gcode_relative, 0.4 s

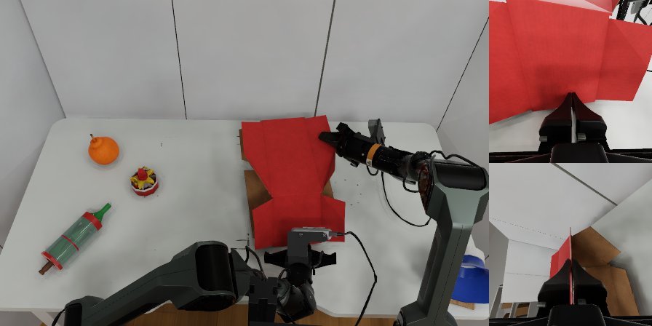R 503 -184 149, 63 73 -27, 6 -39 -92, 3. L 270 -120 30, 87 -14 -47, -8 -99 14, 0. Camera -235 9 980, 62 1 -79, 2 -100 0

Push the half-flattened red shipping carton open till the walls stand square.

T1 G91 G1 X-26.3 Y-3.5 Z8.6 A-0.2 B0.2 C-0.1 S0.0
T2 G91 G1 X-7.3 Y-1.3 Z1.7 A-0.1 B0.1 C-0.1 S0.0
